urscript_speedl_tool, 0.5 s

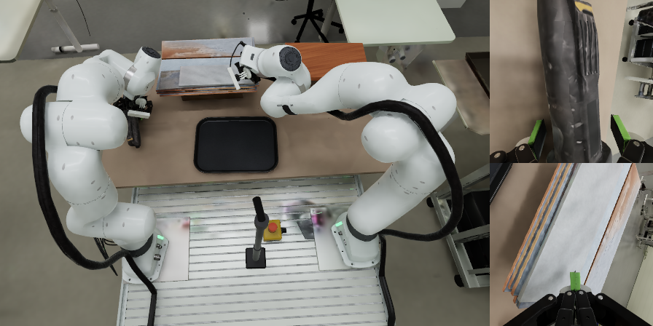R -21 865 810, -41 71 57, -42 -71 57, 0. L -515 1034 697, -51 83 -24, -80 -56 -23, 88. Camera 1069, -1 91 42, 100 2 0

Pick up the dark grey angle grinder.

speedl(in_tool([0.000, 0.000, 0.000, 0.00, 0.00, 0.00]), a=5) # right
rq_move(255) # right
speedl(in_tool([0.027, 0.016, -0.142, 0.03, -0.07, -0.42]), a=5) # left
rq_move(1) # left
